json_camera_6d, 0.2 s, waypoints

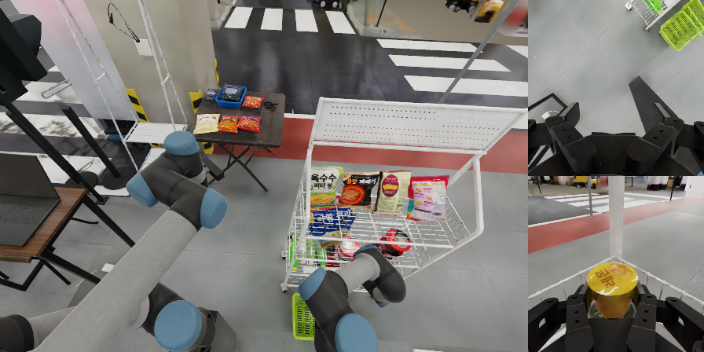R 794 458 1432, 68 -27 69, 69 56 -46, 45. L -211 104 757, -2 65 76, 70 55 -45, 85. Camera 956, 2 -65 -76
{"right": {"position": [0.794, 0.458, 1.432], "rotation": [0.264, -0.782, -0.565, 0.688, 0.563, -0.458], "gripper": 0.045}, "left": {"position": [-0.211, 0.104, 0.757], "rotation": [0.716, -0.522, 0.463, 0.698, 0.554, -0.454], "gripper": 0.085}}

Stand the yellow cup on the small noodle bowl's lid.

{"right": {"position": [0.793, 0.460, 1.433], "rotation": [0.266, -0.782, -0.564, 0.687, 0.564, -0.458], "gripper": 0.029}, "left": {"position": [-0.211, 0.104, 0.757], "rotation": [0.716, -0.522, 0.463, 0.698, 0.554, -0.454], "gripper": 0.085}}
